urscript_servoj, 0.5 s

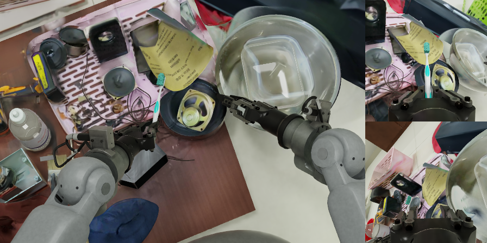R joints -75 76 39 96 55 -41 -7, 471 -220 180, 74 40 -53, -11 -71 -69, 46. L joints 35 -63 29 -82 -67 30 -11, 486 -55 131, 41 -56 -72, -46 -81 36, 12. Camera 146 8 1365, 25 -10 -96, -36 -93 0
servoj([-1.3132, 1.3314, 0.6788, 1.6812, 0.9617, -0.7213, -0.1136]) # right
rq_move(134) # right
servoj([0.6098, -1.1030, 0.5107, -1.4247, -1.1628, 0.5270, -0.1987]) # left
rq_move(223) # left

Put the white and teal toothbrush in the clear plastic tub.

servoj([-1.0909, 1.0833, 0.3754, 1.5585, 1.5559, -0.7247, 0.2406]) # right
rq_move(137) # right
servoj([0.4427, -1.1622, 0.6420, -1.2253, -1.1813, 0.4995, 0.0362]) # left
rq_move(242) # left
